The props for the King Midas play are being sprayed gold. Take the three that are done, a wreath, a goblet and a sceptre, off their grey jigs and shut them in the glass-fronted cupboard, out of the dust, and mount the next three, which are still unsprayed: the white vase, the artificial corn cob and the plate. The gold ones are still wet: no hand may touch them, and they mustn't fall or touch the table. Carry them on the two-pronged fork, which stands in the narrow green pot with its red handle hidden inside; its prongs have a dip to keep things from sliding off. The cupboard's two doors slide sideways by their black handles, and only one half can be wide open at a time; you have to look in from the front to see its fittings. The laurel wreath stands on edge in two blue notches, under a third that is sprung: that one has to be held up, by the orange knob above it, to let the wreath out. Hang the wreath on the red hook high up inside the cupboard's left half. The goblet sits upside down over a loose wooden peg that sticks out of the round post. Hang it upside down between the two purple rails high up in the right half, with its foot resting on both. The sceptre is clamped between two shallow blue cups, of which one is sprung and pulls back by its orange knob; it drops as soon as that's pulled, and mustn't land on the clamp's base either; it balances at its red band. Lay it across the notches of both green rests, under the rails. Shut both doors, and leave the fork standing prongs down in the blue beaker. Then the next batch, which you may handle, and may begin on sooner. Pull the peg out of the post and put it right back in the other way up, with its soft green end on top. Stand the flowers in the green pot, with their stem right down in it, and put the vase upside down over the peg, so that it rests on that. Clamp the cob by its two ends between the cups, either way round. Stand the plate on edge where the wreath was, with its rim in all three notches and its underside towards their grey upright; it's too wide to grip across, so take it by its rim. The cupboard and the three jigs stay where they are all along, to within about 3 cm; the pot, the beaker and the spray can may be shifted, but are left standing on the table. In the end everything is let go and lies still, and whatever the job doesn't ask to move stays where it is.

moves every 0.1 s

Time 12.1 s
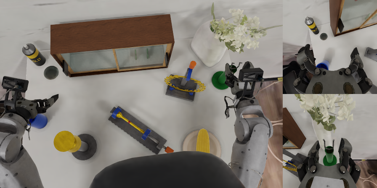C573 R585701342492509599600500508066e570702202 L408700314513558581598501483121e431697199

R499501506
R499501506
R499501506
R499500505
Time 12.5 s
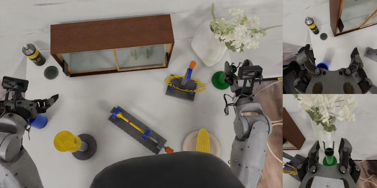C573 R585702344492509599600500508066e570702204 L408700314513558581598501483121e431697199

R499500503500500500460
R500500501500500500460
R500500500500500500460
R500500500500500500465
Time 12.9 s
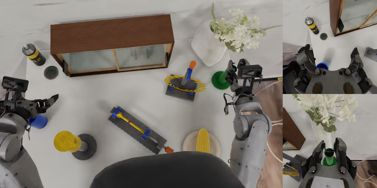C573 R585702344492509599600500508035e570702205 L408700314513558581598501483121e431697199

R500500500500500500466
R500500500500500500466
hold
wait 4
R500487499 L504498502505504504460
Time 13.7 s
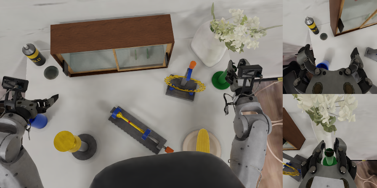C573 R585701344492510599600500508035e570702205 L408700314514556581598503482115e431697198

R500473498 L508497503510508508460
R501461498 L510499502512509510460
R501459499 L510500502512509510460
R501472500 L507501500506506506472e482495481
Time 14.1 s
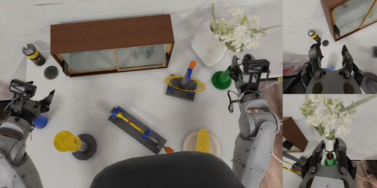C573 R585689344492510599600501508035e570702206 L411698316517544588594519472058e431697193

R502472500 L506502500506506505486e475493480
R502469500 L508500501509508509500
R502470500 L507504500505506506500
R501470500 L507501501506506506500e481492487
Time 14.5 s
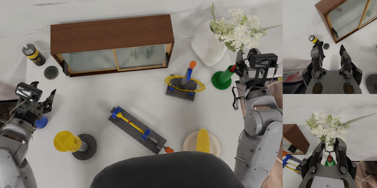C573 R585679343492510599600501508035e571702210 L414697316521536591589530467051e425695187

R501467500 L508498502510508509500e474489485
R501470500 L507503499506507507500
R498471500501500501490 L506503500506506506500
R495469499 L507499502509507508500
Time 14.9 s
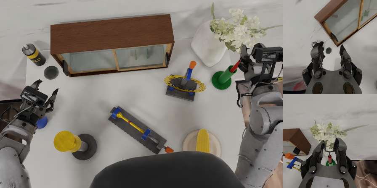C573 R584669343492511599600502508035e571702214 L416696317527527593582544463051e418692183

R494468500502500501490 L506501501506506506500e483492495
R487472500501500504490 L505502501506505505500e483492496
R480473499498500507490 L506500502507506507500
R473466499499499508490 L507502501507506507500
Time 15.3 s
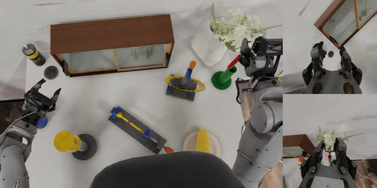C573 R579659343492512599599508507035e569701221 L419695318532520593574555462051e412689182

R482476500501499505490 L504500501504504504500
R483478499500500505490 L504501501504504504500
R479477499498500507490 L506499502507506506500
R473468499499499508490 L507500502508506507500
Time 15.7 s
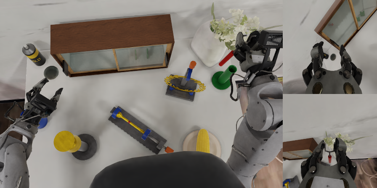C573 R572650343491514599598517507035e565700229 L421695319537514592567564463051e409687183

R470473499499499509490 L507499502509507508500
R466476499499499510490 L508499502510508508500
R471483499499499508490 L506500502507506506500
R469490498498499509490 L506500502507506507500
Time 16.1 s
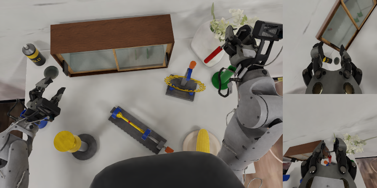C573 R561644342489516598595530506035e558697235 L424694319545507589557575465051e405685185

R465497498497500511490 L508497503509507508500
R468497498498499510490 L506499503507506507500
R469504498498498510490 L506499502507506506500
R468510498497499510490e488502490 L506498502508506507500
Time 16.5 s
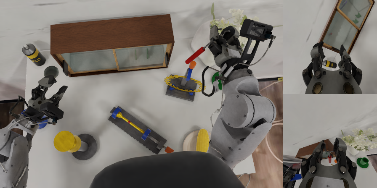C573 R549644342487518598590543505035e550697235 L426693320552502585546584470051e402684188

R465515498496499510490e492503488 L506499503508506507500
R465516499497499510490 L506499503508507506500
R465518499497499510490 L506499503508507507500
R464520498496499511490e492503485 L506498503508506507500
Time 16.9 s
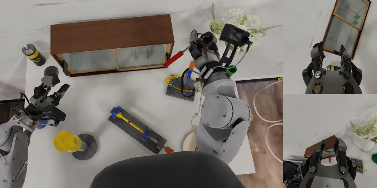C573 R537649341484519597584554503035e546697230 L429693321559498581536590476051e400683192

R477513498497499507490e505503494 L504499502505503504500
R478513498498499505490 L504500502505504504500
R474514499498500508490 L506499501507506506500
R463520498496499511490e492501488 L506498502508506507500
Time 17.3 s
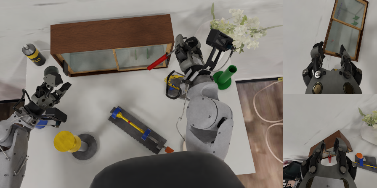C573 R527655341482520596577564501035e544698225 L431692321565495576528594482051e399683196

R476512498497499507490e504502497 L503498502504503504500
R477512498497499505490
R474514499497500508490
R463519498496499511490
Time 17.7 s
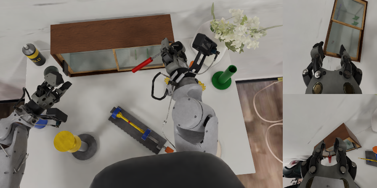C573 R515661340479522595568573498035e542698222 L432692322567495574524596485051e399683197

R477513498497499507490e496500494
R477512498497499507490e499500495
R487506500500500504490e505502500 Le499499501
R490505499e508502502 Le499499501
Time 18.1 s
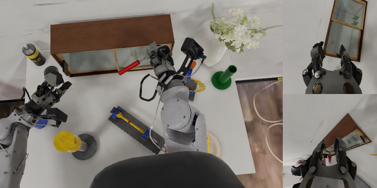C573 R508665340476523594561579496035e540698220 L432692322567495574524596485051e399682197

R487508499499500504490
R487506499499500504490e499500499 Le500500501
R490504498e506501504 Le500500501
R486506500499500504490
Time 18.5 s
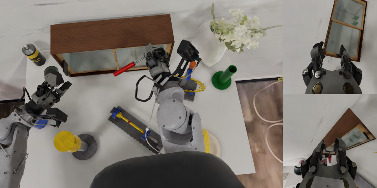C573 R504668339476523594557582495035e542698220 L432692322567495574524596485051e398682197

R486505500499500504490
R490504498e500500501 Le500500501
R499499500e511503507 Le500500501
R487505500500500504490
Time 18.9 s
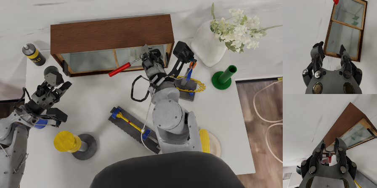C573 R501669339475524594554584494035e542698220 L432692322567495574524596485051e398682197

R486505500500500504490e497499498 Le500500501
R490505498e503501502 Le500500501
R486506499499499504490
R487505500499499504490e496499499 Le500500501
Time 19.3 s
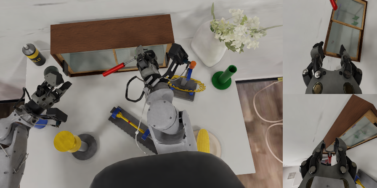C573 R496672339473523593549587493035e541698219 L432692322567495574524596485051e398682197

R491504499e502500503 Le500500501
R486506500499500504490
R486506499499500504490
R490505498e500500500 Le500500501
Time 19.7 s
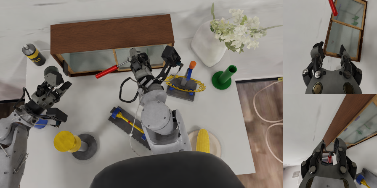C573 R491675339471524593545589491035e539698218 L432692322567495574524596485051e398682197

Re509502507 Le500500501
R486505500500500504490
R486505499499500504490e496499499 Le500500501
R490505498e503501503 Le500500501
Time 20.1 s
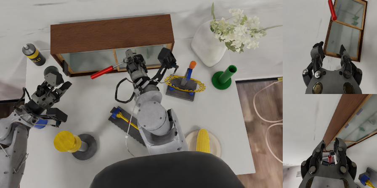C573 R488676338470525592542590489035e539698218 L432692322567495574524596485051e398682197

R499498500e510502508 Le500500501
R487505500500500504490
R486505500500500504490e497499499 Le500500501
R480511498498499505490
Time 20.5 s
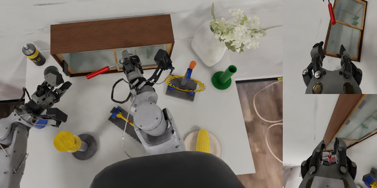C573 R484678338470524592537592489035e540698219 L432692322567495574524596485051e398682197

R486506499499500504490
R490504499499499503490e499499502 Le500500501
R488503499499500504490
R492503500e502500505 Le500500501
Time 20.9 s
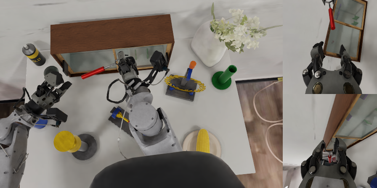C573 R480681338469524592533594487035e539697219 L432692322567495574524596485051e398682197

R487505499499499504490
R488504500499499503490
R487506499499500504490
R489503500499500504490
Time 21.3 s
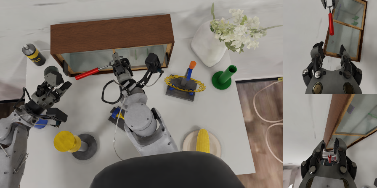C573 R475683338467524591529595486035e538697219 L432692322567495574524596485051e398682197

R491505499499500503490e503500506
R494502500e507501508
R494501500500499501490
R494500500
